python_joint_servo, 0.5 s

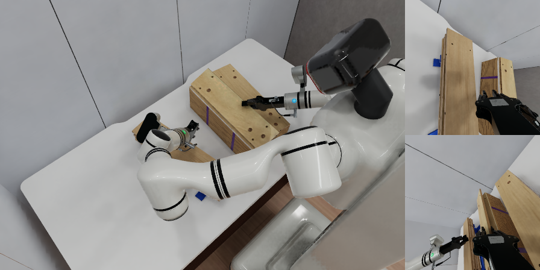R joints -11 106 -135 -100 -18 4 102, 345 -48 164, 76 56 -34, -4 -48 -88, 19. L joints -35 -67 143 76 -131 -33 -1, 390 160 148, 29 -62 -73, 12 -73 67, 24. Camera -90 553 1032, 42 -38 -82, -67 -74 0
right.servo_j([-0.196, 1.846, -2.365, -1.754, -0.315, 0.070, 1.780])
right.gripper.move(0.019)
left.servo_j([-0.605, -1.175, 2.489, 1.328, -2.284, -0.583, -0.009])
left.gripper.move(0.024)

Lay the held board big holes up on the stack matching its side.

right.servo_j([-0.213, 1.777, -2.352, -1.748, -0.326, 0.058, 1.774])
right.gripper.move(0.024)
